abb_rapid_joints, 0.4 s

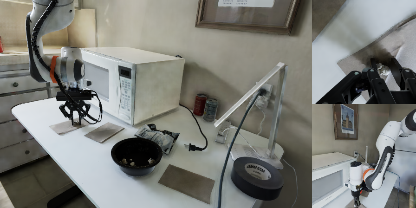R joints 10 33 20 -126 -28 154 -6, 448 296 16, 0 -1 -100, -85 53 0, 28. Camera 60 -517 471, 71 60 -37, 67 -74 8
MoveAbsJ [10.3,33.0,20.2,-125.7,-28.4,154.3,-5.5], vmax, fine, tool0;
g_MoveTo 28.1;

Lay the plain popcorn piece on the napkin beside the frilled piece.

MoveAbsJ [9.4,32.9,20.9,-125.9,-28.0,154.2,-6.2], vmax, fine, tool0;
g_MoveTo 27.5;
